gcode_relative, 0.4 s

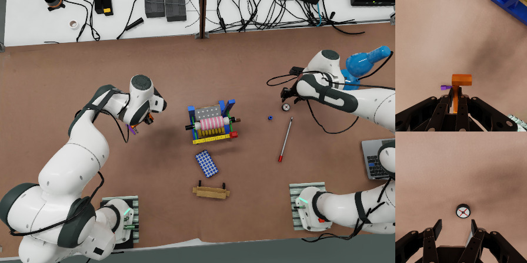R 528 -444 77, -26 8 -96, -19 -98 -3, 65. L 470 328 155, -15 21 -97, -84 -55 0, 14. Camera 237 72 1203, 14 -1 -99, -7 -100 0

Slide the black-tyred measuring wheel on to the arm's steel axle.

T1 G91 G1 X-0.2 Y0.3 Z0.5 A0.0 B0.0 C0.1 S64.3
T2 G91 G1 X0.7 Y0.1 Z-0.2 A0.0 B0.0 C0.0 S0.0
